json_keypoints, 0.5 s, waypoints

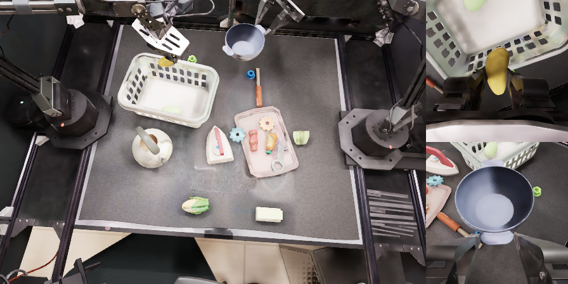R 289 -95 157, -43 54 -72, 79 62 0, 43. L 135 166 192, 16 -10 -98, 54 84 0, 23. Camera -314 29 772, 34 1 -94, 6 -100 2
{"right": {"points": [340.6, -160.2, 243.4, 264.4, -114.6, 156.8, 313.6, -75.8, 156.6]}, "left": {"points": [115.4, 178.4, 309.3, 146.5, 184.3, 191.6, 123.3, 147.9, 191.6]}}

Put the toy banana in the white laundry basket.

{"right": {"points": [340.4, -160.1, 243.5, 280.9, -101.4, 156.9, 296.6, -89.0, 156.8]}, "left": {"points": [95.4, 220.9, 252.0, 119.7, 211.4, 134.5, 107.2, 195.8, 134.9]}}
